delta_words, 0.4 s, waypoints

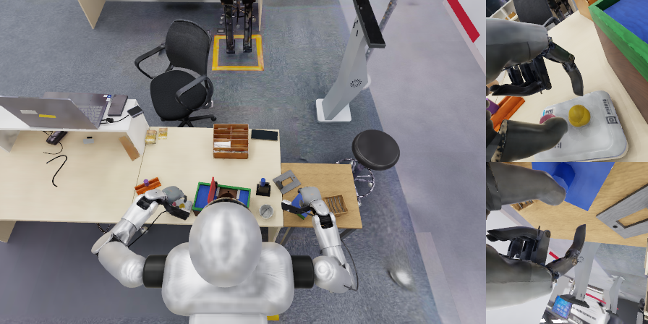R 290 1292 515, 1 99 16, -13 -15 98, 36, tips 47 121 108, 42 166 117, 15 109 55, -1 115 59, -24 114 57. L -307 1330 490, 2 100 -9, -65 -6 -76, 34, tips 42 -119 94, 44 -150 129, 17 -105 64, 1 -110 63, -23 -110 63. Camera 1402, 0 88 48, 100 0 0

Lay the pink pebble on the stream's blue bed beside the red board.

R right 0 tipaway 0 open 5t500500500i500500500l500500500 L left 51 up 5 away 12 ccw 11 open 6t500500499i500501500r500500500l500500500
